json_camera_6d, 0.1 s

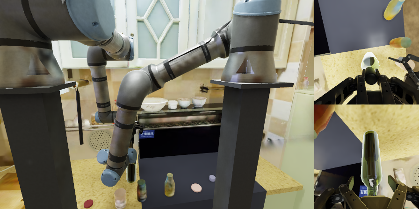R -196 384 1051, 25 39 89, -95 -6 29, 88. L -183 314 1088, 1 97 24, 1 24 -97, 30. Camera 815, 0 -97 -23
{"right": {"position": [-0.196, 0.384, 1.051], "rotation": [-0.168, 0.921, -0.352, -0.955, -0.063, 0.291], "gripper": 0.088}, "left": {"position": [-0.183, 0.314, 1.088], "rotation": [1.000, -0.013, 0.005, 0.007, 0.235, -0.972], "gripper": 0.030}}

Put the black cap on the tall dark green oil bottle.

{"right": {"position": [-0.196, 0.384, 1.051], "rotation": [-0.168, 0.921, -0.352, -0.955, -0.063, 0.291], "gripper": 0.088}, "left": {"position": [-0.184, 0.318, 1.087], "rotation": [0.959, 0.057, -0.279, -0.284, 0.225, -0.932], "gripper": 0.000}}
